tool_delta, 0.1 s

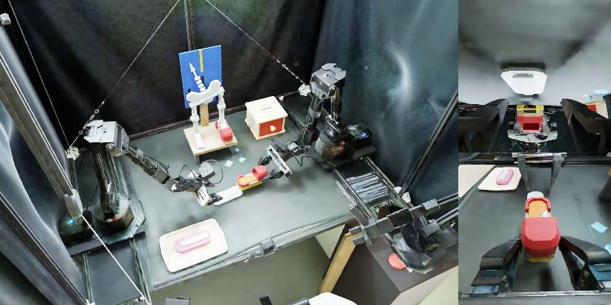R 120 1096 907, -84 35 -42, -45 0 89, 50. L -54 1110 831, 70 62 34, -44 1 90, 62. Camera 1153, 0 73 68, 100 0 0

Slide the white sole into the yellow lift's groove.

R493498499501498501480 L500493507499500499501
